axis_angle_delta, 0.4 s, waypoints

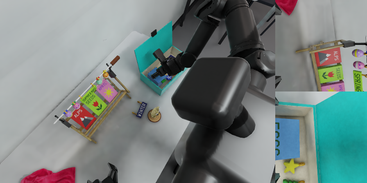R 364 -342 111, 49 -10 -87, -20 -98 0, 106. L 262 327 209, 79 -22 -57, -25 -97 1, 100. Camera 135 202 989, 26 -35 -90, -81 -58 0

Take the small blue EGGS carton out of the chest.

right position: 0.6 -0.1 -4.5; rotation: 0.88 0.45 -0.17 0.3; gripper: 10.7
left position: 0.0 0.0 0.0; gripper: 10.0
